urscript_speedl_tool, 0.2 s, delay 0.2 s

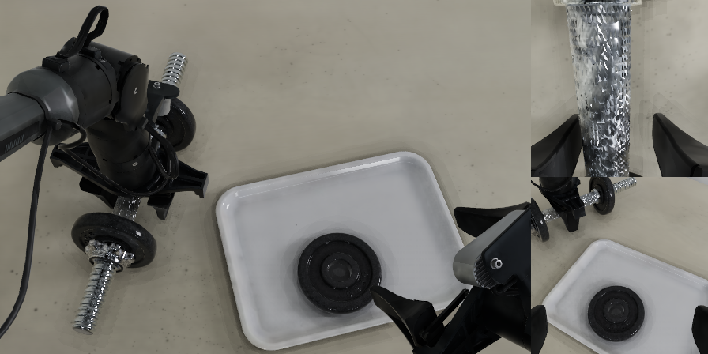R 137 523 212, -55 58 60, 74 0 67, 100. L -144 679 346, -3 100 -2, 98 2 -22, 51. Camera 707, 0 87 49, 100 0 0

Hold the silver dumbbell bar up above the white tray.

speedl(in_tool([0.000, 0.000, 0.000, 0.00, 0.00, 0.00]), a=5) # right
rq_move(0) # right
speedl(in_tool([0.000, -0.001, 0.009, 0.00, 0.00, 0.00]), a=5) # left
rq_move(127) # left
